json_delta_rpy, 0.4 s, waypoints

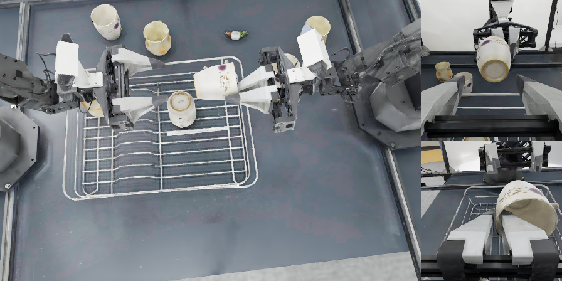R -18 -67 220, -2 100 -7, 100 2 -3, 4. L 17 56 226, 1 -100 4, -100 -1 -1, 62. Camera -298 -9 794, 33 -2 -94, -11 -99 -2

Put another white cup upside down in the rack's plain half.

{"right": {"position": {"x": 4.4, "y": 19.6, "z": 7.2}, "rotation": {"roll": 5.0, "pitch": -1.1, "yaw": -1.4}, "grip": 0.00}, "left": {"position": {"x": 0.8, "y": -4.4, "z": -0.3}, "rotation": {"roll": -0.3, "pitch": -0.2, "yaw": 0.2}, "grip": 1.00}}
